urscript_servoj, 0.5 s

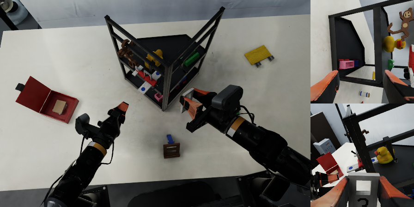R joints 37 64 -42 0 1 21, 268 -44 320, 71 64 -29, 55 -76 -34, 39. L joints -29 58 -17 24 -9 -102, 281 156 185, 80 -43 -41, 27 -34 90, 60. Camera 73 59 874, 31 -2 -95, -8 -100 -1
servoj([0.6432, 1.1184, -0.7263, 0.0036, 0.0197, 0.3642]) # right
rq_move(154) # right
servoj([-0.4999, 1.0209, -0.2998, 0.4193, -0.1609, -1.7855]) # left
rq_move(101) # left

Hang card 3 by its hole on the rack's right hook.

servoj([0.4841, 1.1967, -0.6968, -0.7979, -0.1740, 0.9087]) # right
rq_move(171) # right
servoj([-0.4171, 1.1579, -0.4526, 0.4079, 0.1146, -1.7493]) # left
rq_move(100) # left
